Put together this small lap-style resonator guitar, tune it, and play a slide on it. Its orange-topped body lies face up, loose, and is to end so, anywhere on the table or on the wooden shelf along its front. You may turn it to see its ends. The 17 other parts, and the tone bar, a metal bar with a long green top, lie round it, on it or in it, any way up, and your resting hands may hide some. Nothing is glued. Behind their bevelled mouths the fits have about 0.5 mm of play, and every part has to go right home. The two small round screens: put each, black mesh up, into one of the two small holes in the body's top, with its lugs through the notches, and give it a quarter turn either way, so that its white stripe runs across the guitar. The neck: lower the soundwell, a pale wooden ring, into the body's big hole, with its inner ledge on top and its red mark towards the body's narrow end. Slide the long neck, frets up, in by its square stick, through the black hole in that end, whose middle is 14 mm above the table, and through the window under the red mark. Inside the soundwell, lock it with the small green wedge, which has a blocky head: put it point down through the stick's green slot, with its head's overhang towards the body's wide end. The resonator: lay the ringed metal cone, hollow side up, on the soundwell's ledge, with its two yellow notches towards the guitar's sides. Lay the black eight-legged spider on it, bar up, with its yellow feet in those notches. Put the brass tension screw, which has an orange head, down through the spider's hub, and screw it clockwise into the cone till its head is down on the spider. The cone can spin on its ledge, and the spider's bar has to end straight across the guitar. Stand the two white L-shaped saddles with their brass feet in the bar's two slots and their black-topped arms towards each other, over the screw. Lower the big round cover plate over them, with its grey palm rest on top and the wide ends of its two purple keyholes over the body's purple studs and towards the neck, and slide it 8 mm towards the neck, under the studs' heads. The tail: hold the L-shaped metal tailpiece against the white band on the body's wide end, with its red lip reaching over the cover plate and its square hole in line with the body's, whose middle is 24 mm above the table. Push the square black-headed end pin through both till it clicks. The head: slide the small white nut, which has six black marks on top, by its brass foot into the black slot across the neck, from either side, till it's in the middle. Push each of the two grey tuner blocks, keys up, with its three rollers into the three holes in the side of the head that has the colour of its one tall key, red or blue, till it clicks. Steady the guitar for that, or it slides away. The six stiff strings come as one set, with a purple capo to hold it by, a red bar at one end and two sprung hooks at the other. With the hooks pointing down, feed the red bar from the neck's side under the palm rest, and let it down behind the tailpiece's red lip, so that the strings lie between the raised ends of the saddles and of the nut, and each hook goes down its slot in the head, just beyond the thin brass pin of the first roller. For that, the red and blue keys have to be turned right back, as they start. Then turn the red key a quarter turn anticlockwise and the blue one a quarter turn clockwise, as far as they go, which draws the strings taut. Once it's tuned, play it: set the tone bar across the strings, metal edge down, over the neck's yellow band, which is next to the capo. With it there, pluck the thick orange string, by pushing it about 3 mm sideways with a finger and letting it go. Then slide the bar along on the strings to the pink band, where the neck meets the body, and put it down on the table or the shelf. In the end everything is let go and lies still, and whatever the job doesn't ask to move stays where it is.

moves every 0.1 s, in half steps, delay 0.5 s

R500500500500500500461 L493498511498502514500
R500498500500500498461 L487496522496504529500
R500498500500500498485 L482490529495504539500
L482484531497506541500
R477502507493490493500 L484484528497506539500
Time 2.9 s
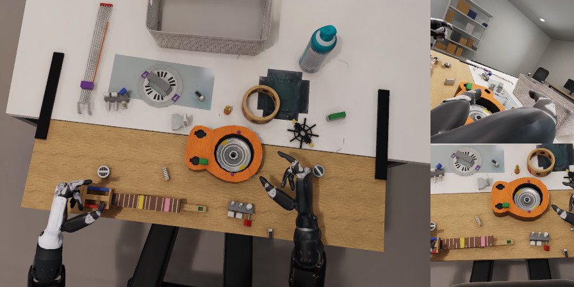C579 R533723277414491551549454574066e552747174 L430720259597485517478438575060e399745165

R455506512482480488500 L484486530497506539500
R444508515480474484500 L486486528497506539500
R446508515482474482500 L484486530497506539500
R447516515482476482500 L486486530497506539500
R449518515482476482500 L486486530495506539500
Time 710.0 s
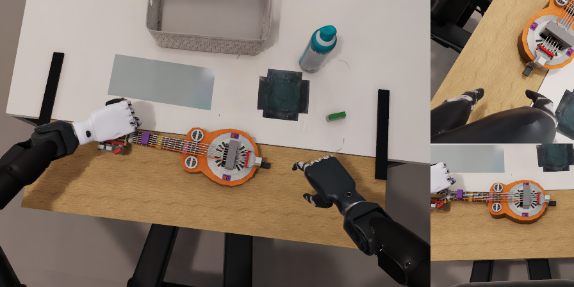C579 R550723268465594494462492592058e595642208 L444738310505597525600494504021e381689243

hold
Re517522488
Re531544476
R504502499e538560469
R507508495e538568467
R509510495e536574467
R515512492e534580465
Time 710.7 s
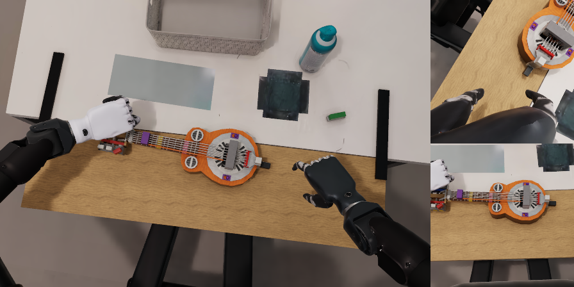C579 R549723268466594494461492592058e595643207 L444734310504597526600495504021e380684243

R517510494496504497500e530588464
R516502498e529600462
R512496502e527618462
R512496502e523634461
R514498500e519650459
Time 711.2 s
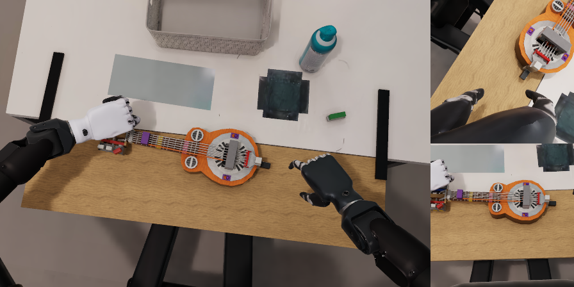C579 R548723269464593494461490591058e601654203 L444734310504597526600495504021e380684243

R518498502502506498500e513664460
R522498501502506498500e507678459
R529496502502508498500e497690460
R534496502502510498500e489702459
R541496503502514498500e479714460
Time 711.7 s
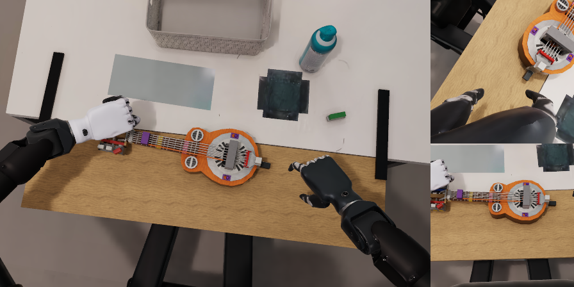C579 R547724268464593492460492591058e604663200 L444734310504597526600495504021e380684243

R546496500502516498500e467724462
R553498501502518498500e453732466
R561498500502522498500e442738469
R566500499500524498500
R574502498500528498500
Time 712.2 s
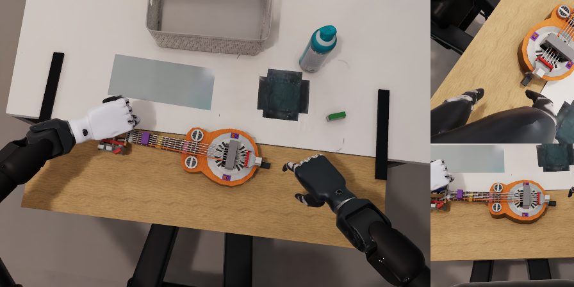C579 R544724268465593491456492589058e604673200 L444734310504597526600495504021e380684243

R566502499499522494500e446684473
R539492505503512496500e438684490
R531494502502512500500
R540502499500516500500
R546502500499514496500e450634488
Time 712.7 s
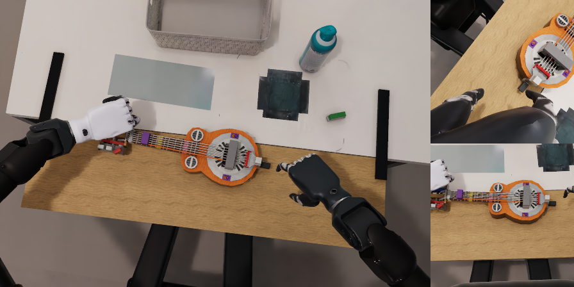C579 R543724268464593490455492589058e603684200 L444734310504597526600495504021e380684243

R541494505501512496500e449630495
R536496501500514498500
R540502499498516500500
R544502498500516498500e470578488
R545496502501514496500e470574490
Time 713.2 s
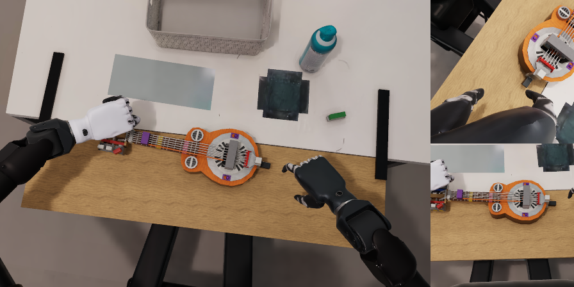C579 R545724268464593491457492590058e603691197 L444734310504597526600495504021e380684243

R538500499500514500500
R538502497498516500500
R546502498498516498500
R550500499497518496500
R548498500497518496500
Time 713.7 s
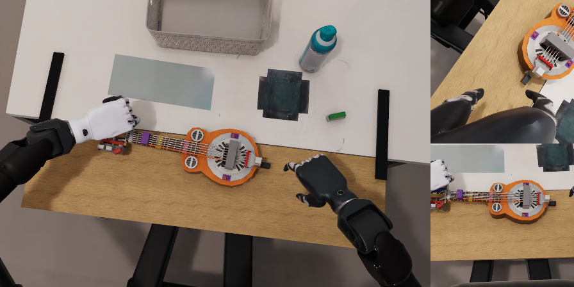C579 R545723268466594492456491589058e599700198 L444734310504597526600495504021e380684243

R536494501500512500500
R523490503502508500500
R514494502
R508496501
R504496501
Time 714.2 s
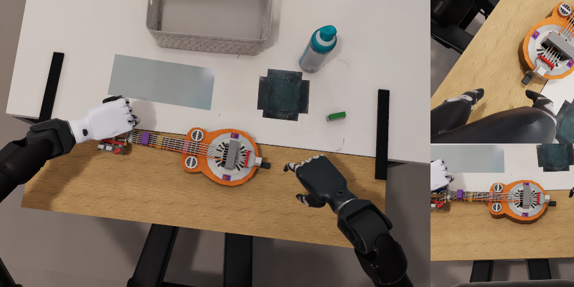C579 R546724268465593491457493590058e596705198 L444734310504597526600495504021e380684243

hold
hold
hold
hold
R472502504506502503500 L500500500500500500519
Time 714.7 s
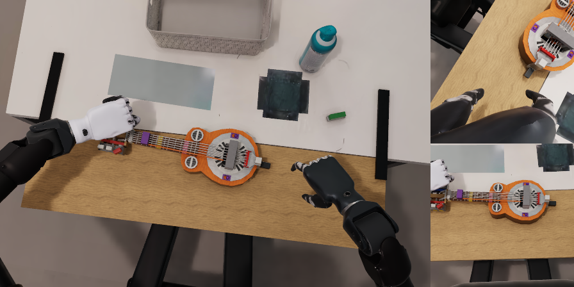C579 R549724268465593493461492592058e596706197 L444734310504597526600495504021e380684243

R440506506513504504500 L500500500500500500519
R438508502511500507500 L500500500500500500511
R427514499511498509500 L498486486505494495500e483474490
R428516505513502506500 L494470472511488489500e464470474
R415520501513500508500 L487466465511488489500
R411520502513500508500 L484476458511486489500
R411520502513502508500 L483490448510486487500
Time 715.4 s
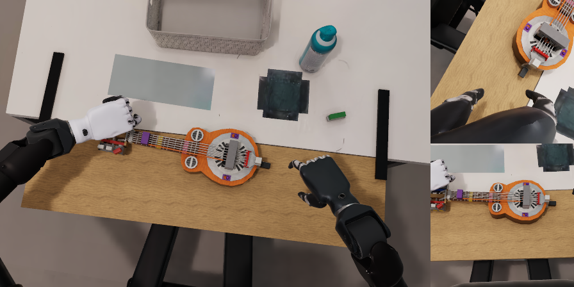C579 R545724269465594499464488593058e594709197 L444734310504597526600495504037e379683243

R411520502511500509500e410578508 L484498440510488487500
R409520500511500511500e397586501 L482510440510486487500
R403522499512502513500 L484516442510486485500
R407522496511502511500 L484522442508486487500
R409524498509502509500 L487536447506486487500e481566444
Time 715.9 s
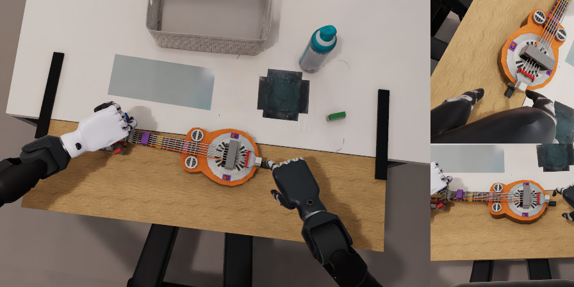C579 R530727271463592512469476592058e585719200 L443727304511593536598483512037e372680237

R409526500511502509500e387562472 L490546455508486485500e488584441
R411526500511502509500e380562463 L489558459506484483500
R421540494508502511500 L493566463504486485500
R437544494507502509500 L496560472504488485500
R453546494505502505500e427532447 L496554482504486485500e520598437
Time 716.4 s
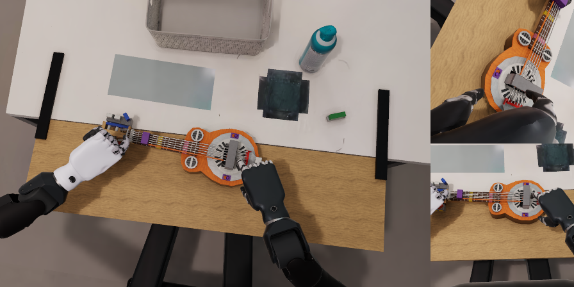C579 R513732273460588525475464590058e566734200 L440727292517586548593470520037e365686225

R463540495503502504500e427528449 L494548487503488490500e521580445
R469526494499502506500 L496536488501492492500
R479522495501500506500 L497528494499494494500
R488518500e466510472 L498522502502496498500
R492522497e466508472 L501516506504496497500e521542473
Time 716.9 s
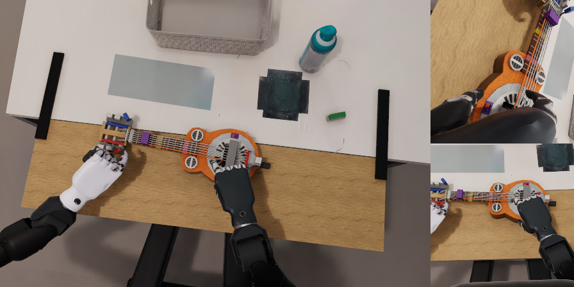C579 R498738274459584536480453586058e546744193 L439736285521579558586457526037e365705214

R492520497 L501514504e524548469
R490516497502502502500 L500518502499496496500
R492516499 L498520502499494496500
R490518497 L500516502
R492512497 L500510502e521534475
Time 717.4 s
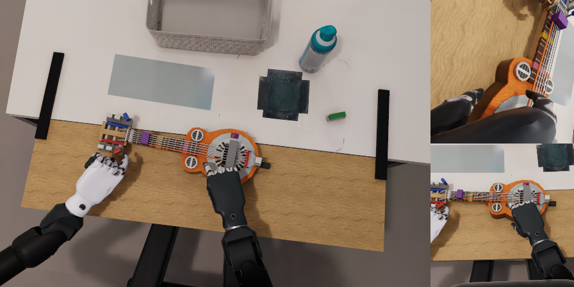C579 R494744274458582538482451585058e536748185 L438742284522576561583452529037e368716207

R492504499 L498506502e517528476
R494498499 L498506500
R494498499 L498508498
R494498501 L498506498
R494498501 L498506498
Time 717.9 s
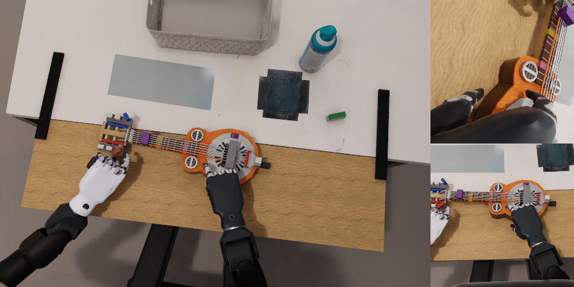C579 R494748274458582539484450585058e533749182 L439745285523575562581450530037e372723203

R494498499
R496498499
hold
hold
hold
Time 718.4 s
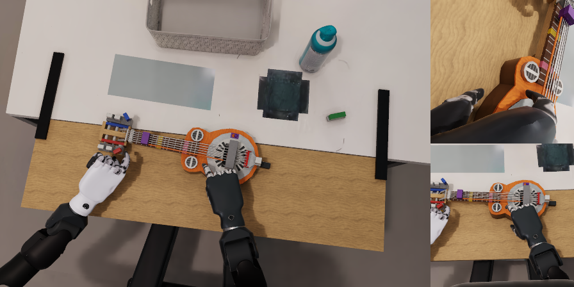C579 R493749274458582539484451585058e533749181 L439745285523574563581449531037e374726200

R498506500
R496512501500498502500
R498516498
R500514498
R503522494494500499500
R504530487490500497500
R506538485487500496500
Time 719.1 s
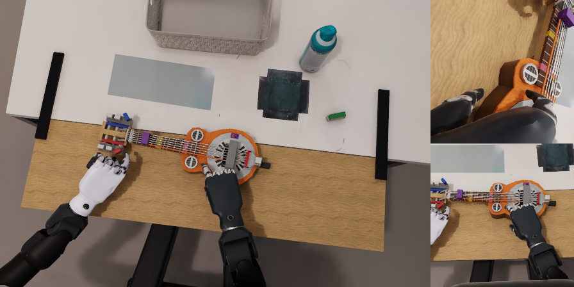C579 R493749274457581540484450585058e533749181 L438746285522575563581450531037e374726200

R508544483485500496500
R507550479481500494500e494502485
R507548479483500494500e494502485
R507554477479500495500
R509560475479500495500
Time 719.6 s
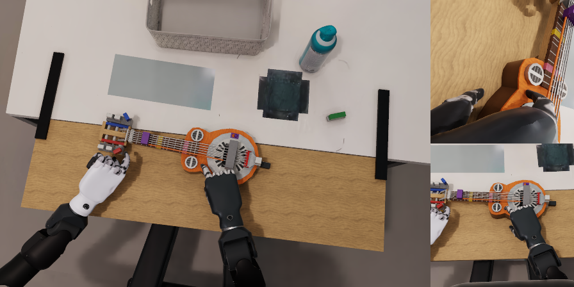C579 R492751274457581539484450585058e533749180 L438746285522575563581450531037e374726200

R511564474477500493500
R512568472475500493500
R512574470473500491500
R514576468473500491500
R512576470473500491500
R512576470473500491500
R512574470473500491500
R512576468473500493500
R512576468473500491500
R514574470475500491500
R512574470473500493500
R512574470473500493500
R516580468473500491500
R518586465470500490500
R520590465468502490500
R521594463466502488500
R519594463466502490500
R519592463466502490500
R519592463466502490500
R519594463466502490500
R519592463466502490500
R519592463466502490500
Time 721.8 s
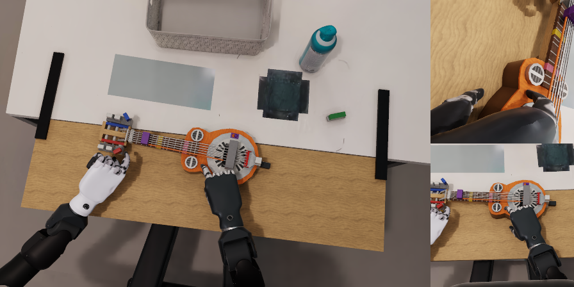C579 R492751274457581539484451585059e532749180 L438746285522575563581450531038e374726200

R519592463466502490500
R519594463466502490500
R519592463468502490500 L503500508
R519592463468502490500 L506500513
R519592463466502490500 L504500512e519520493
R519592463466502490500 L503496510e521524489
R519592463466502490500 L501498508
R519594463466502490500 L499502506
R519594463466502490500 L499500508
R519594463466502490500 L499498508e515516494
R519592463466502490500 L499496508502500498500e517518492
R519592463468502490500 L499496508
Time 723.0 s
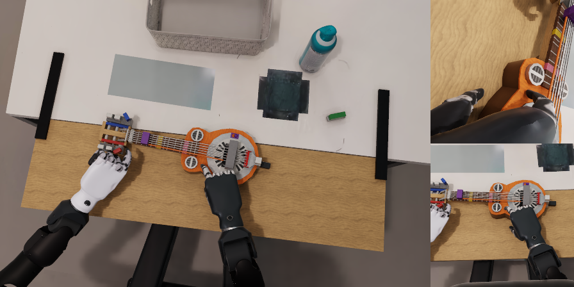C579 R492751274457581539484451586059e532749180 L440745287523574563581450530038e377729200

R519594463466502490500 L497502506
R519592463466502490500 L499500504
R519592463468502490500
R519592463468500490500
R519592463466502490500
